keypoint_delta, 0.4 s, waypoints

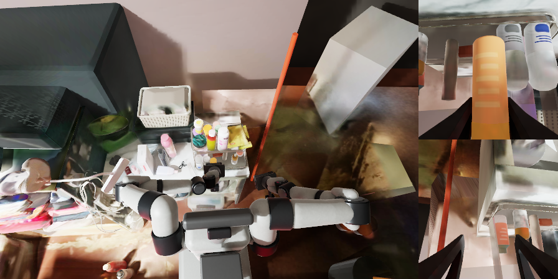R 253 1112 443, -16 79 59, -97 -1 -25, 52. L 14 1096 506, -4 67 74, -100 -1 -5, 32. Camera 1225, -1 86 51, 100 1 0

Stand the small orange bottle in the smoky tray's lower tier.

R500500500495500499504500501 L510501506501501498487500500
